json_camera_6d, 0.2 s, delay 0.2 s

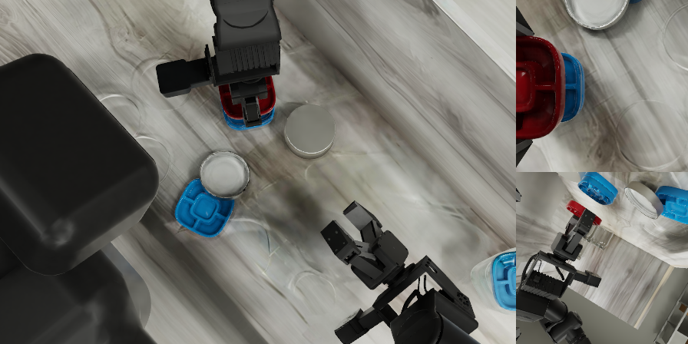R 106 53 1009, -68 -72 13, -37 19 -91, 107. L -20 -132 1161, 0 16 99, -20 -97 16, 89. Camera 1201, 0 -17 -99
{"right": {"position": [0.106, 0.053, 1.009], "rotation": [-0.631, 0.667, 0.396, -0.370, 0.190, -0.909], "gripper": 0.107}, "left": {"position": [-0.020, -0.132, 1.161], "rotation": [-0.980, 0.194, -0.033, -0.197, -0.967, 0.161], "gripper": 0.089}}

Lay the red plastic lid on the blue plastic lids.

{"right": {"position": [0.106, 0.053, 1.009], "rotation": [-0.631, 0.667, 0.395, -0.369, 0.189, -0.910], "gripper": 0.107}, "left": {"position": [-0.021, -0.123, 1.205], "rotation": [-0.981, 0.194, -0.032, -0.196, -0.967, 0.161], "gripper": 0.075}}
